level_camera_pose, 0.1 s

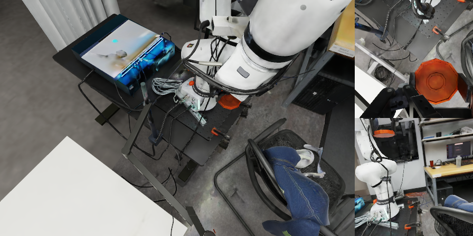R 136 435 293, -4 98 20, 100 4 2, 60. Camera 977, 0 88 47, 100 0 0
R534609323496598520600504502060

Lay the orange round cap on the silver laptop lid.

R516609322504598520597501475020
